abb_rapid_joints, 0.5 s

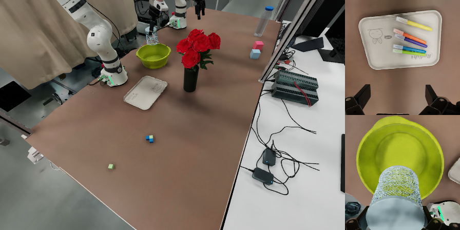R joints 33 -23 29 -141 20 103 21, 115 -189 261, -28 -16 -95, 51 -86 -1, 83. L joints -51 -16 3 -142 17 135 121, 358 198 267, 26 0 -97, -1 100 0, 88. Camera 820 -1090 765, -30 50 -81, 87 49 -2
T_ROB_R: MoveAbsJ [32.8,-22.5,29.0,-140.7,19.7,103.4,20.9], vmax, fine, tool0;
T_ROB_R: g_MoveTo 83.4;
T_ROB_L: MoveAbsJ [-51.0,-16.1,3.2,-141.6,17.0,134.7,120.9], vmax, fine, tool0;
T_ROB_L: g_MoveTo 88.2;

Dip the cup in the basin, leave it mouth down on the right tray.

T_ROB_R: MoveAbsJ [16.2,-27.1,11.3,-137.4,9.0,94.4,13.8], vmax, fine, tool0;
T_ROB_R: g_MoveTo 43.1;
T_ROB_L: g_MoveTo 88.8;
